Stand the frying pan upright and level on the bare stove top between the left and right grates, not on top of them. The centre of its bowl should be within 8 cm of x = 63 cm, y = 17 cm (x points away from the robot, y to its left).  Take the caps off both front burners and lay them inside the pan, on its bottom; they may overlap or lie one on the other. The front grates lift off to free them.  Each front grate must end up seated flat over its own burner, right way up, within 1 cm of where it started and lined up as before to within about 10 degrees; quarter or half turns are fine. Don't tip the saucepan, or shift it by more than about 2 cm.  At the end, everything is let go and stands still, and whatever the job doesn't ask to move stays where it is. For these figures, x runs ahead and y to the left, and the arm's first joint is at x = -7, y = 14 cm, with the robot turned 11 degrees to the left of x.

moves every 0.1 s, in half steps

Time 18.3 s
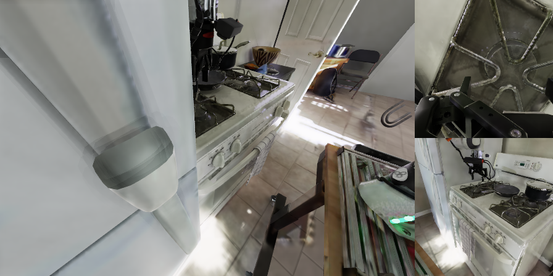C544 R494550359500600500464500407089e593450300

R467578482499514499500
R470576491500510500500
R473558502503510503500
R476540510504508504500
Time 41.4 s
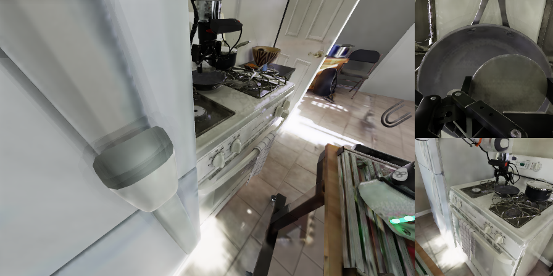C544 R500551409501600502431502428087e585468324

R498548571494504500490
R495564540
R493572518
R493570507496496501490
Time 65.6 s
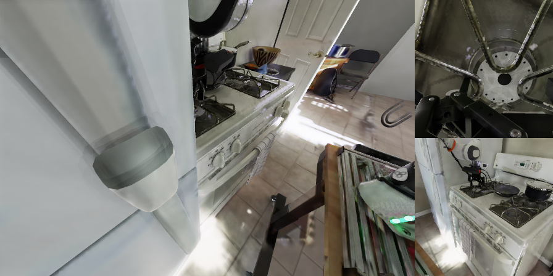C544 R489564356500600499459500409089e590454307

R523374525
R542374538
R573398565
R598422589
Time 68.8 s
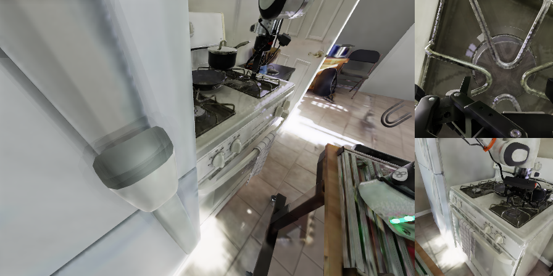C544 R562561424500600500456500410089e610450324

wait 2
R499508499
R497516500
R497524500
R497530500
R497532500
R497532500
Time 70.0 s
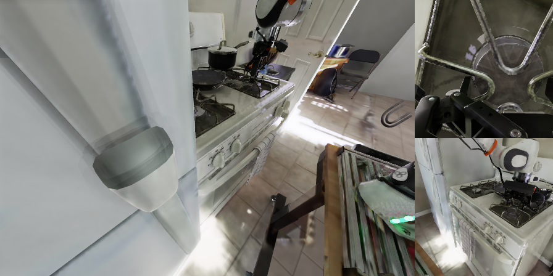C544 R561566425500600500456500410089e609452326

R497504497
R497504497
R499504496
R499504496
R499504496
R499502496
hold
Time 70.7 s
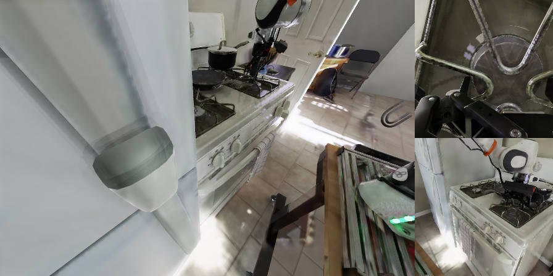C544 R561567424500600500456500410089e609452326

hold
R501498499500500500460
R503498500500500500460
R503498500500500500460
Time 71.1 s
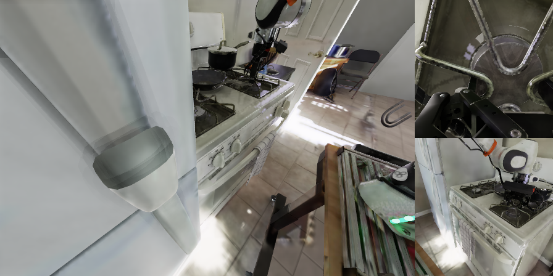C544 R561567425500600500456500410072e609452326

R501498499500500500460
R499500499500498500460
R499500499500498500460
R499498499500498500460
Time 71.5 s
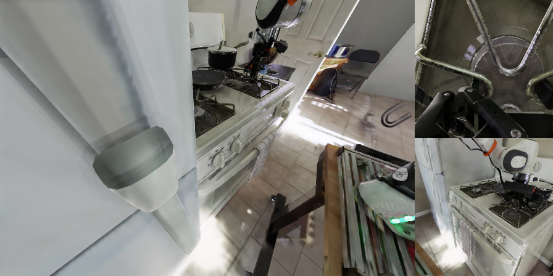C544 R561567425500600500456500410068e609452326

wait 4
R504484499
R508470500
R517448503
R524426504
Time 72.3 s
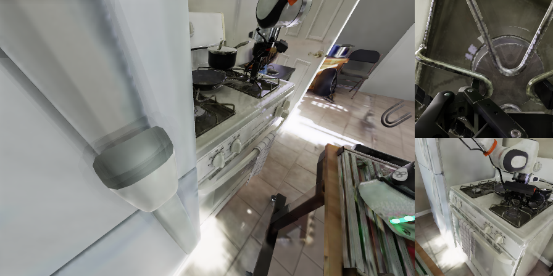C544 R561566425500600500457500410068e609452326

R524390504
R521362501
R511342497
R503334491
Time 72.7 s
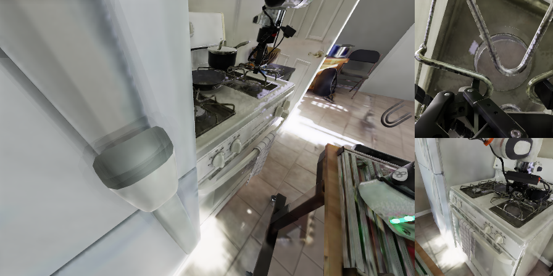C544 R562551425498600500458499409068e613448322

R480358469500498494490
R458384448500494494490
R428424422501490493490
R408452405501490493490
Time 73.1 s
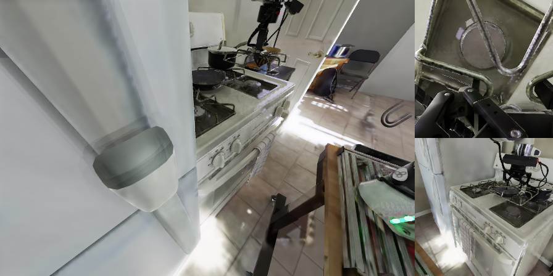C544 R554537417497600499465498406068e615445316

R401470396501488493490
R402478388501488493490
R408478388503488494490
R412474393503490494490
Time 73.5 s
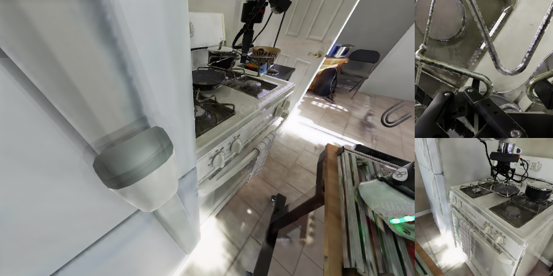C544 R535537400498600498476498403068e612444312

R412472395504490496490
R411472400504490496490
R409474401504490496490
R408474402504490496490
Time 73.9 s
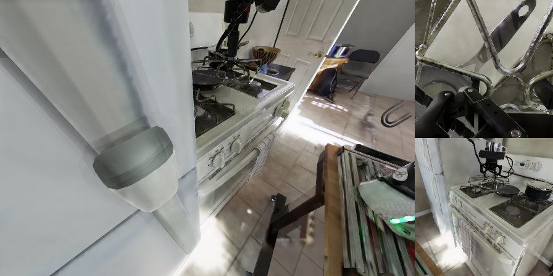C544 R521537384498600498486497401068e610443308

R405474405506490497490
R400474408506490497490
R395478415506490497490
R393484421507488496490
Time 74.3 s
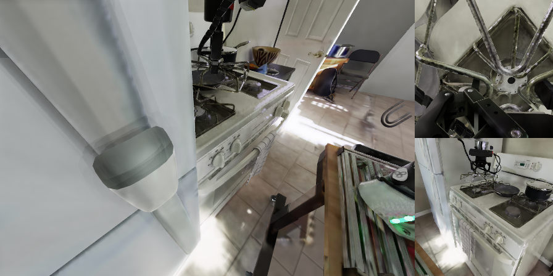C544 R504536364498600498498498400068e606444305

R407504441506492494490
R423522459506496494490
R450544485503502494490
R468558508504506496490
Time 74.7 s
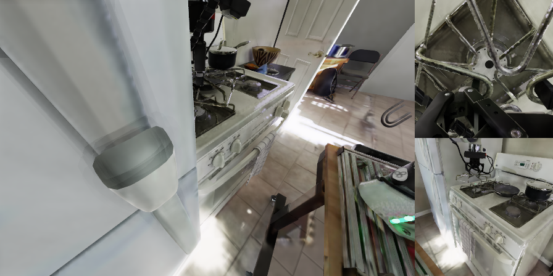C544 R494542353500600497506497400068e600447305

R479564522506510497490
R483566526507510498490
R489552523507510498490
R493538521507510498490
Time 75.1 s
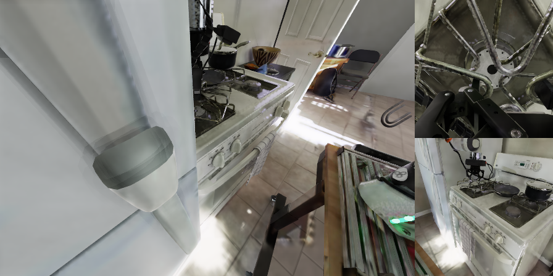C544 R492554353500600497506497400068e595450307

R495522520508510500490
R495514520508510500490
R496510518507510501490
R496512518506510500490
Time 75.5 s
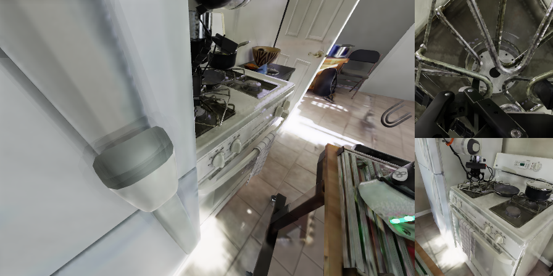C544 R491557354500600497506497400068e594451308

R497508517506510500490
R500508517506510497490
R500508517506510497490
R502508516506510497490
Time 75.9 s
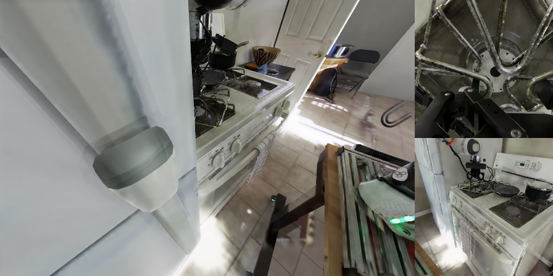C544 R491557354499600498506498400068e594451308

R502508516506510497520
R502508516506510497520
R500506514504508499520
R499502513504506499513
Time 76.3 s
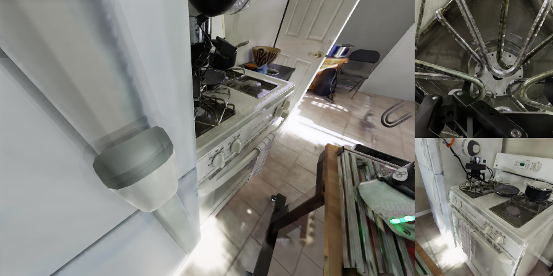C544 R491559355500600499503499400087e593452308

R499494510
R497490506
R497490503
R497494500
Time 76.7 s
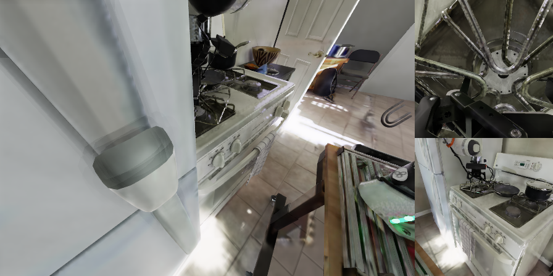C544 R491558357500600501501501400088e593452308

R501500496
R504502496
R504502496
R504502496
R504502496
R504502496
R504502496
R504502496
R504502496
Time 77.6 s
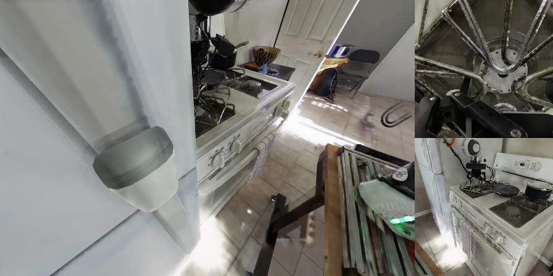C544 R491558356500600501501501400088e593452308

R503502497
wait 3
R503480500
R504458499
R511426503
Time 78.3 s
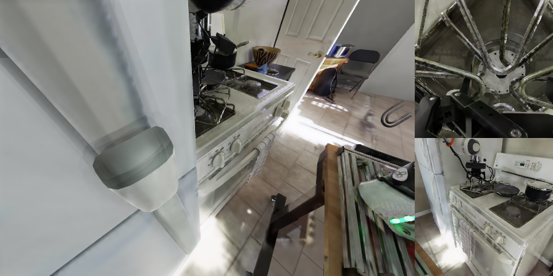C544 R491557356501600500501500400088e594451308

R516400510
R536408535499510501500
R556426560499522501500
R581460595499538501500
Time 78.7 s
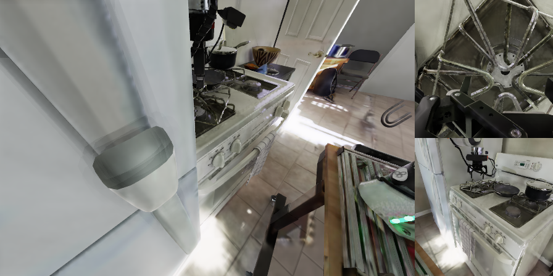C544 R496544361501600501496502400088e599448307

R598484614497548503500
R609500623497554503500
R614504624496556504500
R612502623497556506500
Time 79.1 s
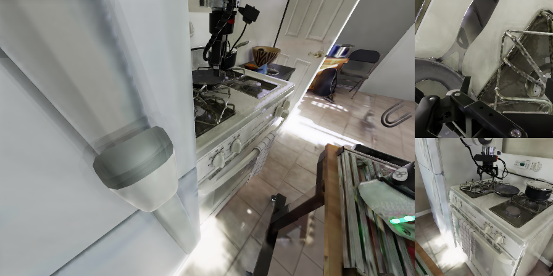C544 R513543382503600501471502404088e604447310

R608498621497558506500
R605498621500558506500
R604498623500558506500
R601500626500558506500
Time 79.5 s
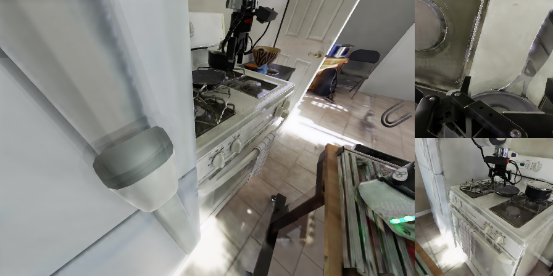C544 R532543401503600500446502416088e607447314

R598504629500558506500
R583518625500554506500
R568534619500550506500
R547560604499534504500
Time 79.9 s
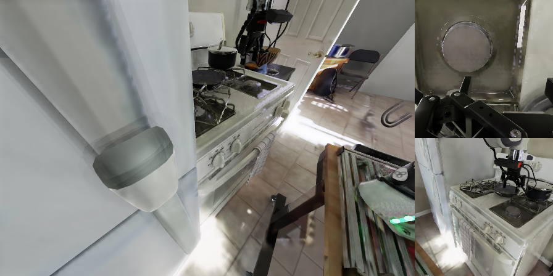C544 R549545418502600499427501432088e609448320

R530580593501522504500
R513598582501512504500
R503608575503506506500
R497596564503502506500
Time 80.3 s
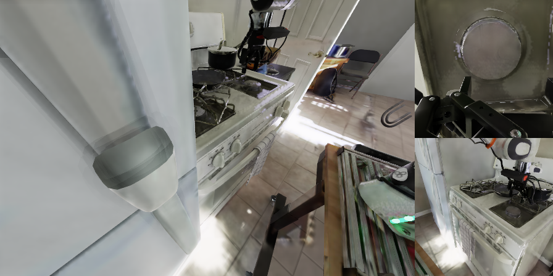C544 R554558427503600499422501438088e607454327

R494584555
R489564543503498506500
R486550534503498506500
R485542527503498506500
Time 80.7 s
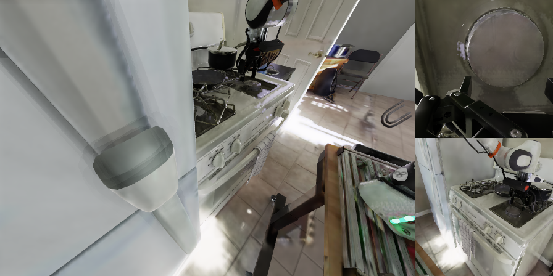C544 R555567430503600498421502438088e604458331

R485540524504498507500
R485530521503498508500
R486520520503498508500
R488512519502498507500
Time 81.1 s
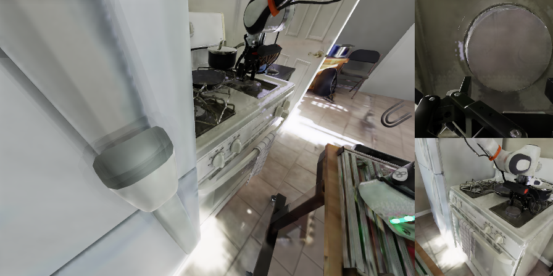C544 R555571431503600499421502438088e603460332

R488508519502498507500
R488506519502498507500
R488506519502498507500
R489508517503498506500
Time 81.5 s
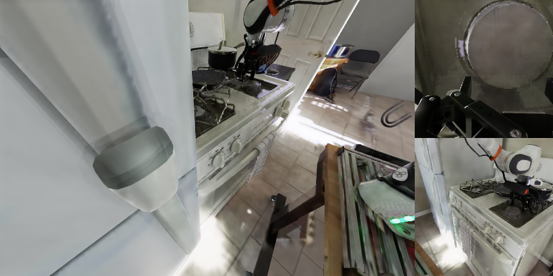C544 R554571432502600499422501438088e603460333

R492506511
R494506506
R496502501
hold
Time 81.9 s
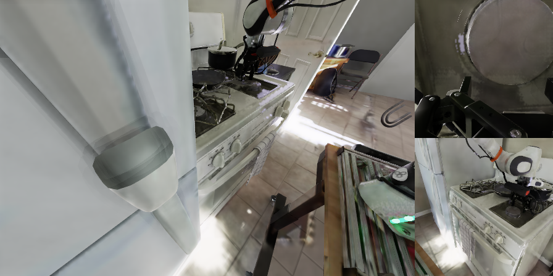C544 R554573433501600500422500437088e603461334

hold
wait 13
R511498489
R519496480
R525494471
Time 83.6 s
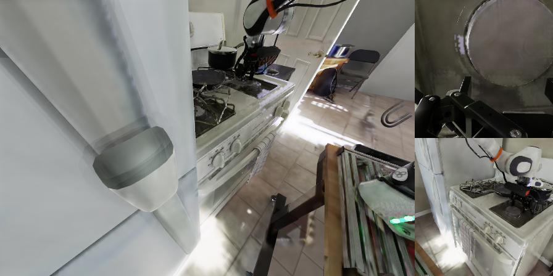C544 R554573433501600500422500438088e603461333

R529492467
R531490463
R531490463
R532492464
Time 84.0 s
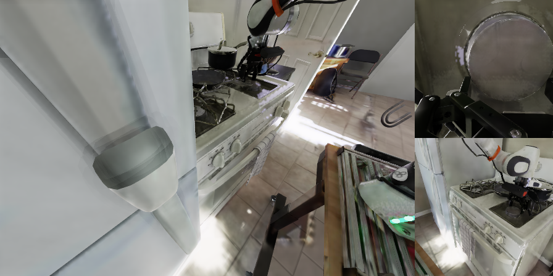C544 R557572429500600499422499438088e605458331

R532494464
R532494464
R532494464
R526494470
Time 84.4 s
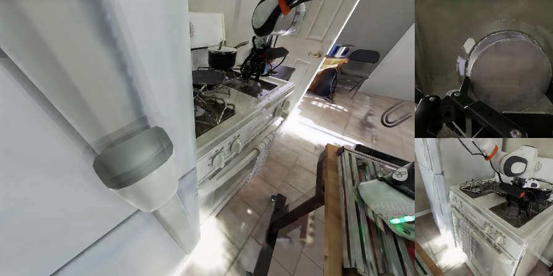C544 R560572425499600499422499438088e607455329

R519494477
R515494484
R511496489
R508496491501498499460
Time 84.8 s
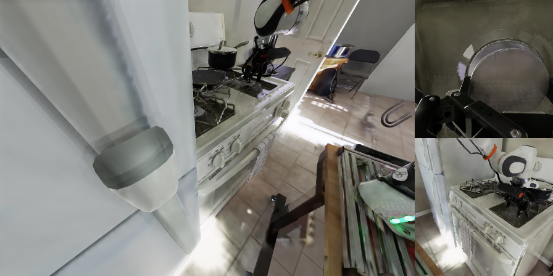C544 R561572424499600499421499438088e608453328

R510496493501498499460
R507498493500498497460
R504498496501500499460
R503498497501500499460
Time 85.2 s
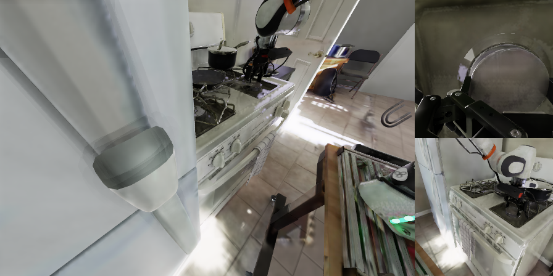C544 R562572423500600499422499438087e609453327

hold
hold
hold
hold
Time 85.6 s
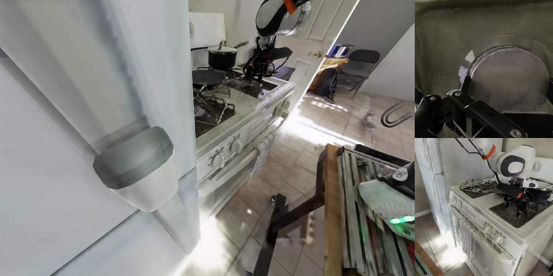C544 R562572423500600500422500437087e609452326

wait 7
R497480503
R493462502
R487430502
R484408499
R467398493497498497490
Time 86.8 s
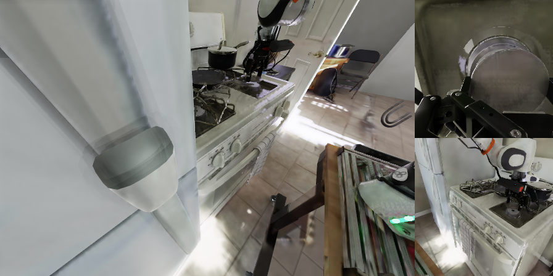C544 R560563423499600502422500437087e610450324

R450400491496496496490
R419428489496488496490
R395456488496482496490
R375484488496476496490
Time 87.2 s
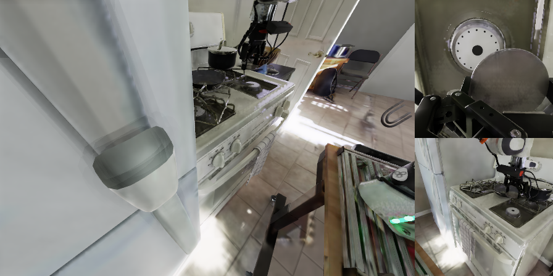C544 R549550420498600502426500433087e609449321

R366502492496476496490
R360512498496474496490
R360516501496474496490
R360516504494474494490
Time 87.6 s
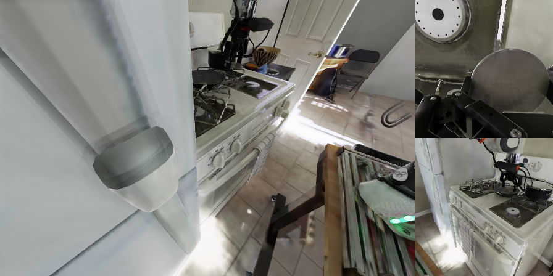C544 R529549417498600502435500424087e602454323

R359514505494474494490
R363516506496472496490
R364518508496472496490
R390536510496476496490
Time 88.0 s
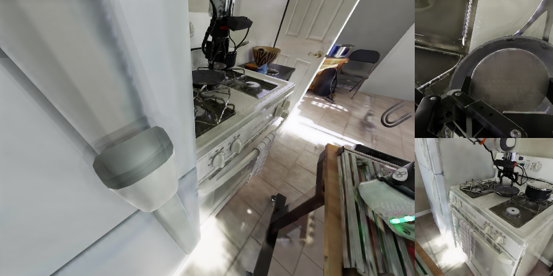C544 R509549415499600502443501418087e592464328

R413552513494480497490
R444572515496484499490
R468584516496488499490
R486582514496490499490
